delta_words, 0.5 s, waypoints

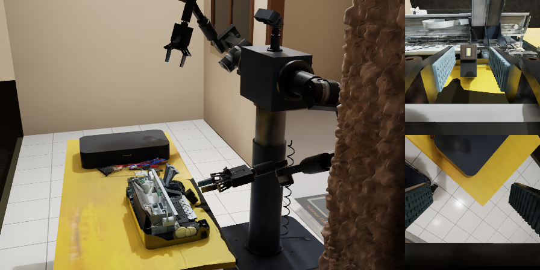R -149 437 2263, -27 96 -10, -83 -18 53, 84. L 2 804 1593, -95 18 -27, -27 1 96, 43. Camera 873, 0 34 94, 100 0 0

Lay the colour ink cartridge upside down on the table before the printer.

L right 12 down 17 near 6 tipaway 2 cw 2 tipright 7 open 9
